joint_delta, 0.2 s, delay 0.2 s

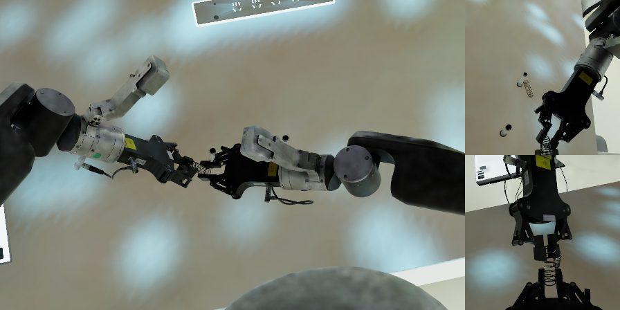R joints 70 48 -106 -98 65 -7 9, 421 32 123, 31 87 -38, 94 -33 0, 15. L joints -94 37 120 -75 -80 21 -56, 429 67 143, -16 -73 -67, -89 -18 41, 16. Camera 114 48 1079, 32 -6 -94, -19 -98 0

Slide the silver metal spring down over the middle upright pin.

R500500500500500500500516 L502500498503497498497493
